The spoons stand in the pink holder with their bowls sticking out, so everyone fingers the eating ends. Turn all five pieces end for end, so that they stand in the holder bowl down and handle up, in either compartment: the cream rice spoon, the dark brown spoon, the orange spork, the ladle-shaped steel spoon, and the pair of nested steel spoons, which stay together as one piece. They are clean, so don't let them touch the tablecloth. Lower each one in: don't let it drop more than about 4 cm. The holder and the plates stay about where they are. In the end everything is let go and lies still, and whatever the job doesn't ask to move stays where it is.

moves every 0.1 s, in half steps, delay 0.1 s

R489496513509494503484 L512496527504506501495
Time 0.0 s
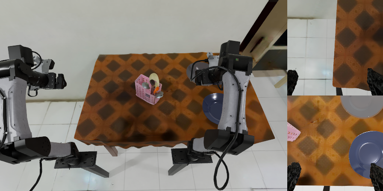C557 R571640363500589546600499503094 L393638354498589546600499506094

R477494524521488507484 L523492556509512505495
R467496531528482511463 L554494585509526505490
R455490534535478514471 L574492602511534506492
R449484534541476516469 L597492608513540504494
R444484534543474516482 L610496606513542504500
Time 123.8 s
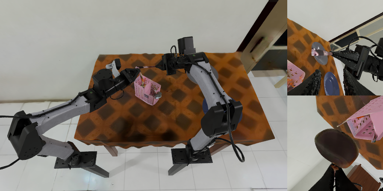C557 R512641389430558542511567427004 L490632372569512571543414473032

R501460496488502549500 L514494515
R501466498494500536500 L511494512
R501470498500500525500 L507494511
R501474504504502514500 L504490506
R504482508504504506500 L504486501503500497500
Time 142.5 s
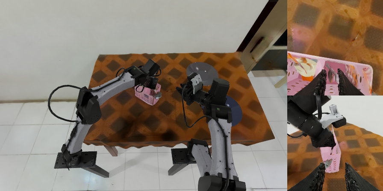C557 R538644358437533571575501566029 L509677388528583549591494459018

L493504502495496496500
L493504502495496496500
L487488496492496491500
L480472489492496487500
R500504506494504506500 L481444481497498484500
R499510510488508511500 L485410474504502480500
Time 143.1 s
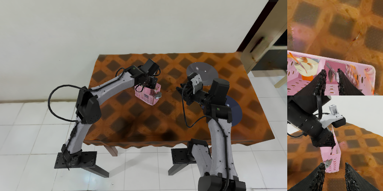C557 R538644358437533571575501566029 L508678388528584547591493460018

R497524516479514520500 L485366489521512463511
R493536521472518527500 L481342506536522449511
R490544524466522533500 L467354512541528446510
R491544527463526536500 L463366515545530447500
R489540526463528536500 L462390500547534454500
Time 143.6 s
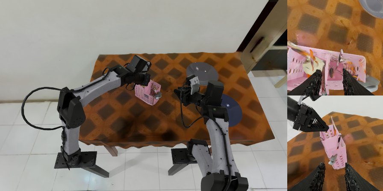C557 R536652359437538568578523559029 L499665387543574552587481454032

R489536526465528537500 L465400484548538457500
R489534522467530537500 L463406471551538460500
R489532522468532538500 L459406463557538462500
R487530519468532538500 L455412451560538465500
R487528519470532539500 L453416444563538468500
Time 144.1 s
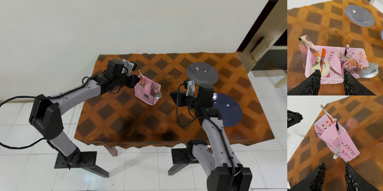C557 R533665360439544566577554535029 L486661383562555555576477439033

R487528519472530535500 L452426436564538471500
R485528518473528531500 L452436429566536473500
R480510527480520523500 L456450424563534476500
R476494534486512516500 L458456423561532480500
R475490536492504510500 L466460430554528484500
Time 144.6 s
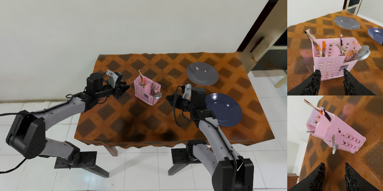C557 R529675361439549562569572510029 L473662371575535556563485424033

R475484536496500505500 L473464436549526487500
R480472535503498503500 L483462448542520489500
R483466532508498503500 L487468458534516492500
R491470522510500501500 L495470471525512494500
R495474515510500501500 L499474483516510495500
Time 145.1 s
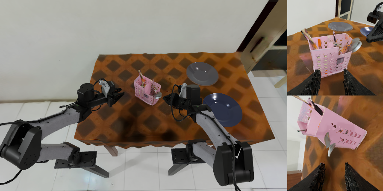C557 R526679363438555556567574503029 L467664363581524554556494418033

R495474515512502502500 L501474485514508496500
R497474516512502502500 L501476485514508496500
R497474516513502500500 L500476487514506496500
R497474514513502500500 L500476487512506496500
R496474513512502502500 L500476487512506496500
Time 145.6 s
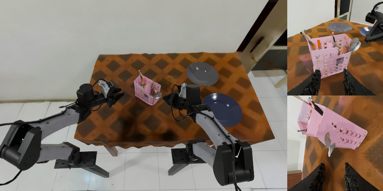C557 R526679363438555556567574503029 L467664363581523553556496417033

R496474513512500502500 L500476487512506496500
R496474513512500502500 L500476487512506496500
R496474513512500502500 L500476487512506496500
R497474514513502500500 L500478487512506496500
R497474514511502499500 L499480489509504497500
R497474514513502500500 L500490494507504498500
R496474513512502502500 L499496496
R496474513510500501500
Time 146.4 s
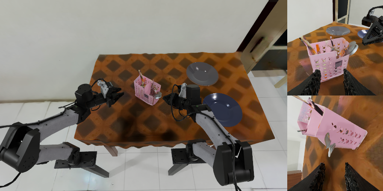C557 R526679363438555556567574503029 L467661362583519552553498416033

R496474513512500502500
R496474513512500502500
R497474514510502501500
R497474514511502499500
R497474514513502500500
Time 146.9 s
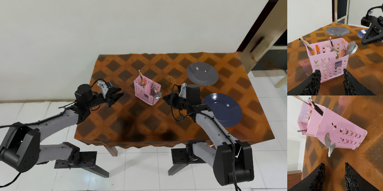C557 R526679363438555556567574503029 L467661362583519552553499415033

R497474514512502502500
R496474513512500502500
R488462523516496503500
R482450534519494506500
R477458539513490506500
R472464539510486508500
R465474537506484508506
R460482533503482505506
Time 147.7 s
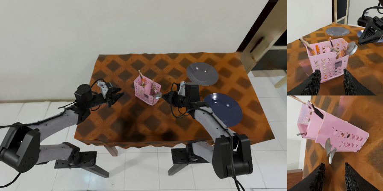C557 R524680366436555553567575502030 L467661361584519552553499415033

R458484532503482503506
R460482533505484504500
R468478525508488503500
R473478523509488503500
R473476525509490503500
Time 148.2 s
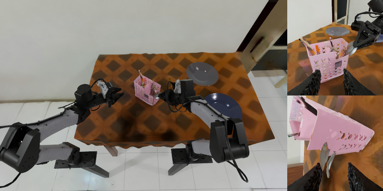C557 R520684369433559545566575500037 L467661361584519552553499415033

R475476523509490503500
R477476520509490503500
R479474518509492503500
R484478516508494503500
R489482515508496503500
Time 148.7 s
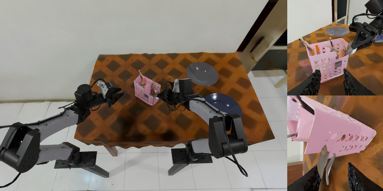C557 R519685370433560543567574499037 L467661361584519552553499415033

R494486513506498500500
R496490511504500499500
R496490511
R496490511
R496490511
R496490511
R496490511
R496488511
R497488509
R496490507
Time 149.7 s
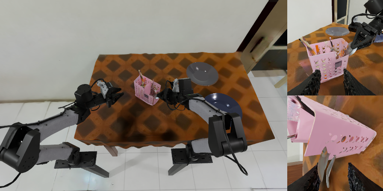C557 R518685370433561543567574500037 L467661361584519552553499415033

R497494503
R497494503
R499494504
R499494504
R499494504
R499494504
R499494504
R499494504
R499494504
R499494504
R499494504504498501463
R499496504502498501463
R499496502502498501485
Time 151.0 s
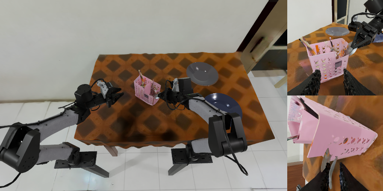C557 R518684371433560544567574501010 L467661361584519552553499415033

hold
hold
hold
R501490498501502498496 L503504503487500500500
R501478496501506498496 L509506505475500500500
R504482487496510494496 L515498511463502496500
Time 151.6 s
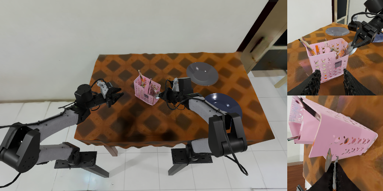C557 R518684371433560544567574501005 L467662361583519552553499415033

R506486475490514492496 L523486518458502494500
R507480466486516491496 L530478523453504491500
R508478465482518490496 L535484522447504493500
R507466466480520489496 L534490520443504494500
R507460466480522489496 L533488515441504493500
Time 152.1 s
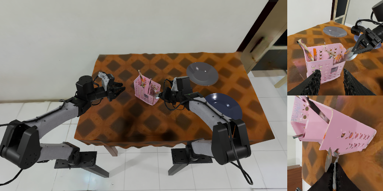C557 R517680368439564546571570496005 L470654366585524548552482417033

R507452466481522487496 L530486512442504491500
R510450463480522485496 L530488510441504493500
R509444461484520484496 L529488508441504493500
R510440457487518483496 L530486506441502493500
R511432453490516484496 L529486501441502495500
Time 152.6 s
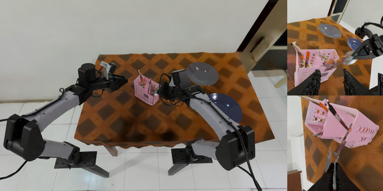C557 R514667365447570547575565488005 L474646370586529541550459424033

R513424454495512484496 L528486499441502495500
R516414457501506484496 L528486497441502495500
R518408459504502482496 L527488494441502495500
R520402460513494485496 L527488490440502497500
R519402462523486489496 L527488488440502497500
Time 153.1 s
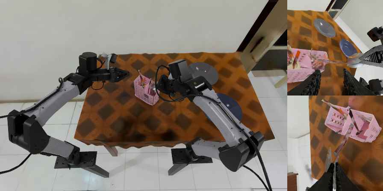C557 R512645361451570552578562491005 L477637373588534535548439437033

R509426472538470494496 L526486485440502497500
R501436479554456501496 L524488485440502497500
R501452479565450501496 L523490482440502497500
R501460485572448499496 L521490480439502499500
R499466485578448492496 L522490478439500499500
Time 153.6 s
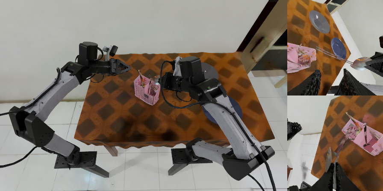C557 R514632357441556559578558523005 L479629373589537527546424454033

R497464484583448490496 L521490475439500499500
R497468482587452487496 L520492473439500499500
R499468478589454485496 L518494472439500501500
R499472477590456483496 L518494472441500501500
R500474475592460482496 L520496473443500500500
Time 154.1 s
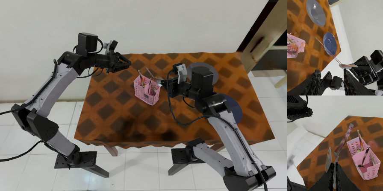C557 R516630354429535561570532564005 L480621371590540520544414476033

R499482470591462480496 L525504475449504500500
R500486468592464478496 L530512478457506503500
R502492469586468476496 L535522484465508503500
R501496471582472476496 L538530487473510504500
R501502473568478480496 L535532489477508505500
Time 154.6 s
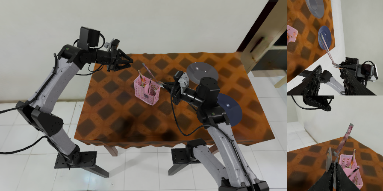C557 R517630350421516559557487581005 L483617369590541513543410490033

R501506477558482483496 L532526492482508504500
R501506484542486489496 L528522492484508503500
R502508488530490491496 L523518493486506504500
R501508492516494495496 L519518494487504502500
R502510494507498498496 L516514497489504501500
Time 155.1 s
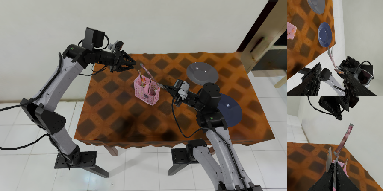C557 R518630348417507555548460578005 L486619369590543509543410492033

R503510497 L516514497489504501500
R503510497 L516514497489504501500
R503510497 L516514497489504503500
R503510497 L516514497489504503500
R503510497 L516514497489504501500
R501510496 L516516497489504503500
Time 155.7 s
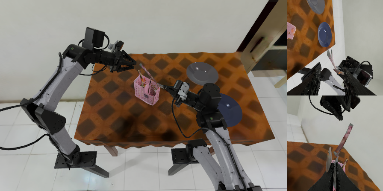C557 R518631348417507555548458577005 L486619369590542509543410492033

R501506498 L516516497489504503500
L516516497489504503500
L516516497489504503500
L516516497489504503500
L512516496489504503500
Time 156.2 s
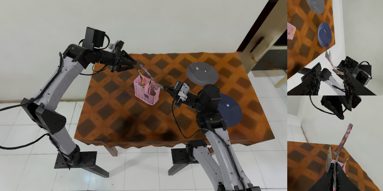C557 R518631348417506555548458577005 L487619369590543509543410492033

L508512494491502501500
L502504494
L502500494
L500500494
L502500494
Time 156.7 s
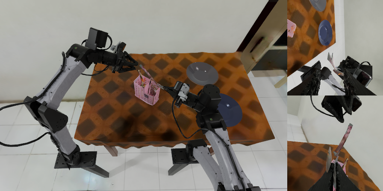C557 R518632348417507555548458577005 L488621369590544506544410495033

L499500496
L499500496
L499500496
L499500496
L501500496
L501500496
hold
L511504499500502500500
L520506504501504498500
L532510513505506497500
L539512523508506496500
L532504525509504497500
L529496527512502496500
L526488523515502494500
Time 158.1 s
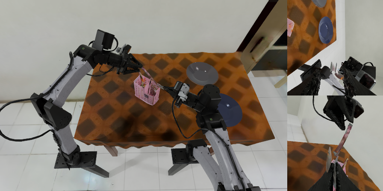C557 R518632348417507555547458577005 L493625370590544502544411496033

L524490523515502494500
L520496521512502496500
L518498521509500497500
L513496517509500497467
L510492514509500497467
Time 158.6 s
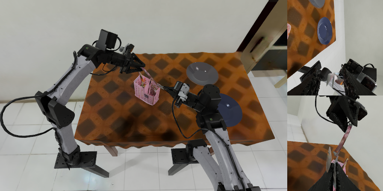C557 R518632348417507555547458577005 L496626371590544501544410494023

L505494510507500498488
R498504499 L503502505504500501500
R498504499 L499506504501500503500
R498504499 L499506504
R498504499 L499504504
R498504499 L499506504
L499506504
L499506504
L499506504
L499506504
L499506504
L499506504
L499506502
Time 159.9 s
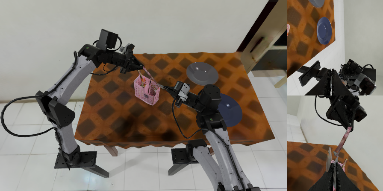C557 R518631348417506555548457577005 L496625371590543501543410495004

L499506504
L499506504
L499506504
R500502500498500499530 L499506504
R500502500498500499530 L499506504
R500502500498500499520 L499504504
L501496504
L501492504
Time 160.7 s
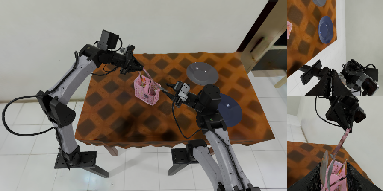C557 R518631348417506555548457577033 L496627371589545500545411495004

L501490504505498497497
R514512484492504497500 L501490504
R525524470484506497500 L501490504
R549508453491518497500 L501490504
R567490444497526497500 L501490504
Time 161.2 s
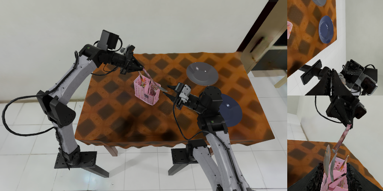C557 R521633346419509558550460577033 L496627371589545500545411495004

R554496476489524501500 L503500518522496505497
R532502506478514503500 L504508531537494514497
R513524530468506506500 L512514533551496523497
R515526539468508508500 L518516529560500528497
R518520535472512508500 L517518525566504535497
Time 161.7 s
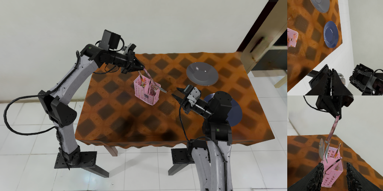C557 R530634344428514568561466571033 L498629373586550507551416482004

R521512532475516506500 L515518524572506538497
R523508533477516507500 L514512528575508540497
R524510535477516507500 L511508531577508542497
R522514535474514508500 L510500533578508543498
R521514532474514508500 L509494537578508543497
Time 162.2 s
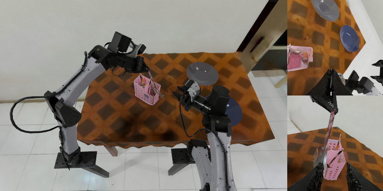C557 R533639350431523569566481572033 L503633374574563522563443447004

R520512530477514507500 L508488534578510545497
R520510528479514508500 L505484535578510545497
R520508528479512508500 L504480533572508543498
R520508528480512508500 L503478530566506541497
R517504525484510505500 L501472530558504534498
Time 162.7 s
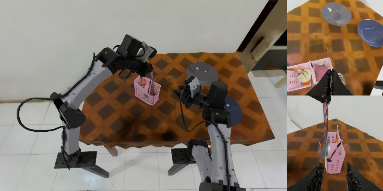C557 R535644355434531569571495570033 L507633375561568541564488424004

R513502519486510504500 L499474527549502529498
R512496515491508503500 L496476524538498519498
R511494512495508503500 L497476522530496512498
R504488508501502503500 L503472518521496501498
R501482504506500502500 L510466516517498493498
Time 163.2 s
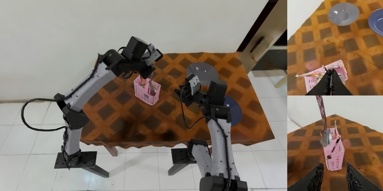C557 R536646357436535568573501568033 L508632376554567551558514420004

R501482504506500502500 L510466516514496490498
R501482504 L507466517512496489498
R502484507 L507466517512494489498
R502486507 L507466517512494489498
R500486506 L507466517512494489498
R500484506 L507466517512494489498
R500486506 L507466517512494489498
R502486507 L507466517512494489498
R502486507 L507468517512494489498
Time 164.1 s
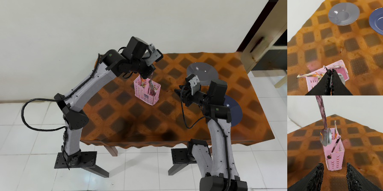C557 R536646357436535568573501568033 L508632376554567552557516420004

R502486507 L506472515511496491498
R502486507 L503478509508496494497
R500486506 L502484507506496496497
R500484506 L501486504503496497497
R502484507 L501488504
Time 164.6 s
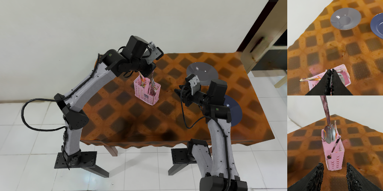C557 R536646357436535568573501568033 L509630378555563554559517421004

R502486507 L501492503
R500484506
R500484506 L501504503
R502486507 L499504504
R502486507 L499504504
R500486506 L499504504
R500486506 L499504504
R502486507 L501504504
R502486507 L499504504
R500486506 L499502504
R500486506 L499504502
R502486507 L496514507499494502497
R502486507 L494524513497492503497
R502486507 L495542515494492506497
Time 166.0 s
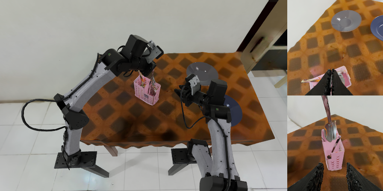C557 R536646357436535568573501568033 L509628378556562555559518421004

R500484506 L497560516487492506497
R500486506 L500576519484492510497
R502486507 L503584522484492510497
R502486507 L511588523484492510497
R500486506 L515586524487494508497
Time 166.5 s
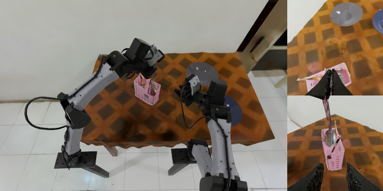C557 R536646357436535568573501568033 L510636379552567553559517421004

R500486506 L525580527493494502497
R502486507 L532576530499494497497
R502486507 L525572521499494496497
R500486506 L518564516502494494497
R502484507 L511572510498494499497
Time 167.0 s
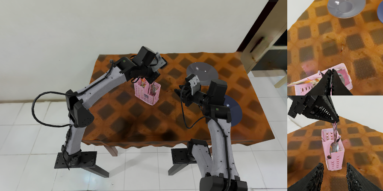C557 R536646357436535568573501568033 L514651382549571551558516420004

R502486507 L510570509495494503497
R502486507 L510552508495494503497
R500484506 L505560504490494511497
R500484506 L499572497482494522497
R500484506 L493556496483494520497
